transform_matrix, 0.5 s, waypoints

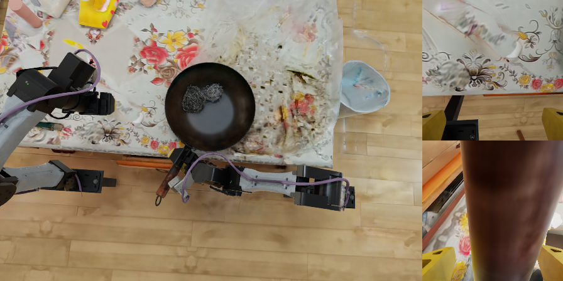R 89 91 87, 31 82 -48, 34 38 86, 67. L 220 328 230, 17 -8 -98, 3 -100 9, 79. Camera -3 1 1036, 17 -3 -98, 6 -100 4
right matrix: -0.886 0.342 0.312 0.089 0.433 0.377 0.819 0.091 0.163 0.861 -0.483 0.087; gripper: 0.067
left matrix: 0.986 0.027 0.165 0.220 0.042 -0.996 -0.083 0.328 0.162 0.088 -0.983 0.230; gripper: 0.079

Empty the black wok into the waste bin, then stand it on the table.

right matrix: -0.887 0.348 0.305 0.094 0.430 0.380 0.819 0.098 0.169 0.857 -0.487 0.081; gripper: 0.066
left matrix: 0.982 -0.008 0.191 0.220 0.015 -0.992 -0.123 0.322 0.190 0.124 -0.974 0.236; gripper: 0.080
